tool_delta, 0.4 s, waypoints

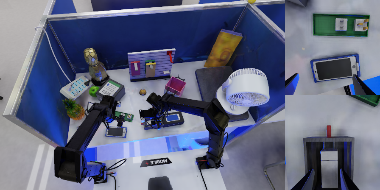R 58 887 406, -29 96 -5, -17 0 99, 37. L -173 834 384, 5 97 25, 97 1 -22, 78. Camera 939, 0 83 56, 100 0 0

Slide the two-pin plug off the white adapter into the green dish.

R491503519500500500499 L499500501500500500500
